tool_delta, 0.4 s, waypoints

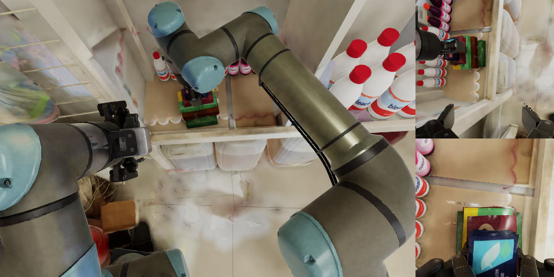R -80 663 404, 10 99 1, 15 0 -99, 54. L -189 468 187, 6 90 44, 11 43 -90, 88. Camera 1241, -7 93 36, 100 7 0

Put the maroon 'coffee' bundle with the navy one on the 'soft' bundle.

R499497508500500503522 L500500500500500500501
